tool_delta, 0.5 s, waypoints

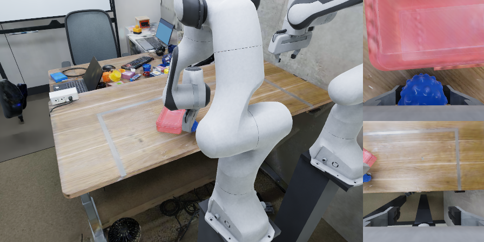R 452 413 1020, 0 100 1, 89 0 45, 78. L 47 697 910, 0 100 -1, 29 1 96, 54. Camera 727, 0 59 80, 100 0 0

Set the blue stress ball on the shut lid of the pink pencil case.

L500499488500500500496
